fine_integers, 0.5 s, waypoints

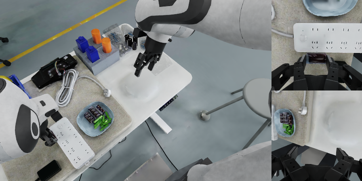R 466 -286 201, -8 41 -91, 16 -89 -42, 85. L 476 146 136, -1 3 -100, -99 -11 0, 43. Camera 143 0 781, 40 -30 -86, -59 -80 1
46610,-28562,20132,-26962,-2409,656,8487,47593,14622,13602,-23247,20905,369,4334

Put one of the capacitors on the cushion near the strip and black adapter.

46604,-28565,20115,-26966,-2406,652,8500,47214,19428,11287,-23505,20897,-2,377
